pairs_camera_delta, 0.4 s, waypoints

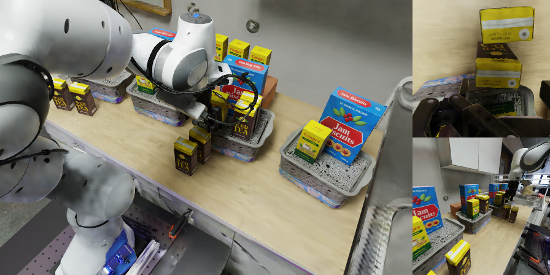R -23 -39 892, 0 63 78, -81 -46 37, 85. Camera 790, 2 -68 -73

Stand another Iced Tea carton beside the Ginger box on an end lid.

position x=-2 y=+42 z=+39 rotation rx=-0.4 ry=+1.4 rz=+0.1 grip=+1
